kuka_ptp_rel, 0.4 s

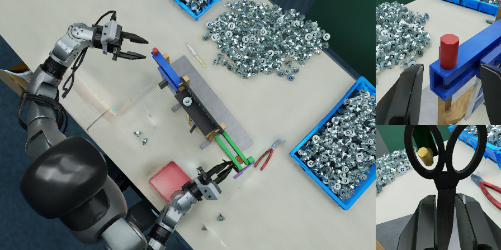R joints 1 -18 14 -11 34 -18 -16, 304 -197 99, 99 -13 0, -12 -93 -35, 11. L joints -35 65 5 12 -48 24 -62, 350 203 210, 59 -78 -21, -80 -61 0, 37. Camera 201 -133 1013, 11 12 -99, 72 -69 0

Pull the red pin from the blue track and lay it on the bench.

R: PTP_REL {A1 2.19, A2 -0.72, A3 0.20, A4 -3.05, A5 -0.13, A6 0.42, A7 -0.67}
R: GRIP(0.0)
L: PTP_REL {A1 -4.15, A2 -3.35, A3 -3.48, A4 -0.53, A5 2.15, A6 0.79, A7 3.90}
L: GRIP(38.0)
